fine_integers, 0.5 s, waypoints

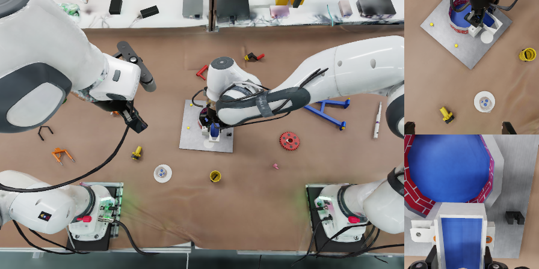R 300 -9 96, -25 4 -97, -8 -100 -2, 44. L 220 220 436, 7 -9 -99, -81 -58 -1, 85. Camera -10 28 930, 33 2 -94, 0 -100 -3
30044,-868,9562,-30845,1274,3913,4440,21976,22027,43558,27470,-14151,1681,8500

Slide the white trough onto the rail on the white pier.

30210,993,9565,-30964,1212,4089,490,21976,22025,43559,27464,-14151,1679,8500
